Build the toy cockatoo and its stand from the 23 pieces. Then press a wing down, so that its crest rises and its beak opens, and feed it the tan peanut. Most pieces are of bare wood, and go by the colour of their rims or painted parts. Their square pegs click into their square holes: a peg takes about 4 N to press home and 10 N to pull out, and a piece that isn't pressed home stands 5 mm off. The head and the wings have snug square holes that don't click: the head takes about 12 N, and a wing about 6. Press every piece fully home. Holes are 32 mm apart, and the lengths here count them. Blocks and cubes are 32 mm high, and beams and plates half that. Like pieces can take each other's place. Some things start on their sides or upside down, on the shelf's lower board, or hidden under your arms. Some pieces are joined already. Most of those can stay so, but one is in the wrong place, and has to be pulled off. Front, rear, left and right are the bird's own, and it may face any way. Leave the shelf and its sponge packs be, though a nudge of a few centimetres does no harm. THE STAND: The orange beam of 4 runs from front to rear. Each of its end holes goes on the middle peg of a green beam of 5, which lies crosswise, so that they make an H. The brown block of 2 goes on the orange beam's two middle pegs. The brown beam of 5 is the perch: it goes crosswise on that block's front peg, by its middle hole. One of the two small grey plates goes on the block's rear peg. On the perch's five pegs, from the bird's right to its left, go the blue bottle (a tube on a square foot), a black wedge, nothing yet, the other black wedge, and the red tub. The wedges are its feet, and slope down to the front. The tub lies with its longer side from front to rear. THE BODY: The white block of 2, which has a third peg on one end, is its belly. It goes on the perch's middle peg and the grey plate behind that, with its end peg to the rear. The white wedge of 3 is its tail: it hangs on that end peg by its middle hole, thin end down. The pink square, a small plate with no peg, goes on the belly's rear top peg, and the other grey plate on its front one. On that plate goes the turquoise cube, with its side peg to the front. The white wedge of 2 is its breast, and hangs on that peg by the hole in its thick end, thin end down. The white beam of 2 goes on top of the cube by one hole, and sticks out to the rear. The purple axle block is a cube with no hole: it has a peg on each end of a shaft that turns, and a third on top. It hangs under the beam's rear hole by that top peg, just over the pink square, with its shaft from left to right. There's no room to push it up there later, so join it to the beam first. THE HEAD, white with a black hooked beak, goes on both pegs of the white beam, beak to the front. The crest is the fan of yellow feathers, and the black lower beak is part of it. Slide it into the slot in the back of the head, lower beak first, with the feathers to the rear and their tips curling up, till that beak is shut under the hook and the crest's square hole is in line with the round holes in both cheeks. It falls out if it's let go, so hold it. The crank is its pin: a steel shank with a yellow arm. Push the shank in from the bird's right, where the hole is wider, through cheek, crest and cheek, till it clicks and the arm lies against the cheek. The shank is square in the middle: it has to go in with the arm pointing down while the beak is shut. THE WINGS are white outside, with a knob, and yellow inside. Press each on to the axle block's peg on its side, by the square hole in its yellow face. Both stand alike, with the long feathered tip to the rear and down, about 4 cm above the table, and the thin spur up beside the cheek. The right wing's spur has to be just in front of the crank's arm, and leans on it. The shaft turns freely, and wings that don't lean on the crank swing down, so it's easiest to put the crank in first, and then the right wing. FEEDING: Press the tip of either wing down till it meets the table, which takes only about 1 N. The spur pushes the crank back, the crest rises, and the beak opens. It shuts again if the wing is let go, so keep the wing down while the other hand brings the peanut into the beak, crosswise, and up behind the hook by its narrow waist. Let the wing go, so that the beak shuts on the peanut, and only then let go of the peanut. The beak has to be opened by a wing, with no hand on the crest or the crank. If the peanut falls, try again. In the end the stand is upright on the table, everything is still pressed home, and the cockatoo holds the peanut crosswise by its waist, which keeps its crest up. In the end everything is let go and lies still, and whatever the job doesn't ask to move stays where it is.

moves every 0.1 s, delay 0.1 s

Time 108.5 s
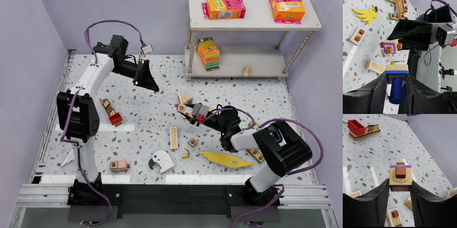C560 R508700373411498546541451577031 L486682384593535489522424439031

R503505499 L470544524482485525490
R503505500 L468541524483483525490
R503505500 L466539524483482525490
R503505500 L464539522483480525490
